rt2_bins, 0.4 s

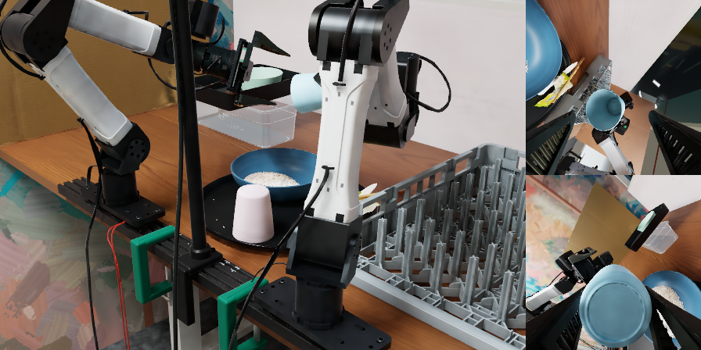R 331 37 234, 9 100 1, 56 -4 -83, 66. L 302 142 245, 69 -67 -28, 43 7 90, 94. Camera -522 -701 546, 63 67 -40, 73 -68 -1

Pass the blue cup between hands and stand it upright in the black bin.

0 138 134 134 142 160 106 146 128 128 128 128 128 128 1
